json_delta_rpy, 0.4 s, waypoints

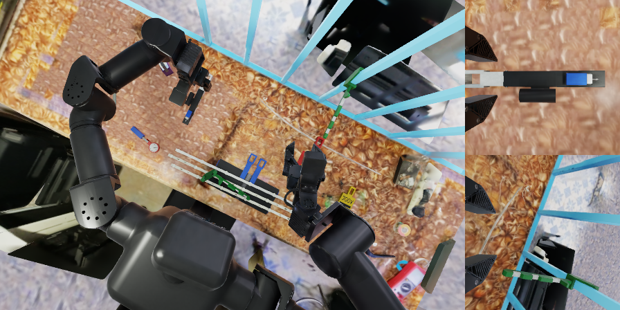R 417 -149 304, 66 14 -74, 38 -91 17, 54. L 456 277 74, 0 0 -100, -7 100 0, 44. Camera 295 32 996, -1 -1 -100, 52 -86 0

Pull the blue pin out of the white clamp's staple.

{"right": {"position": {"x": -47.6, "y": 23.2, "z": -19.5}, "rotation": {"roll": -4.6, "pitch": 5.2, "yaw": 9.0}}, "left": {"position": {"x": -19.9, "y": -0.7, "z": 14.9}, "rotation": {"roll": 0.0, "pitch": 0.0, "yaw": 0.3}, "grip": 0.38}}
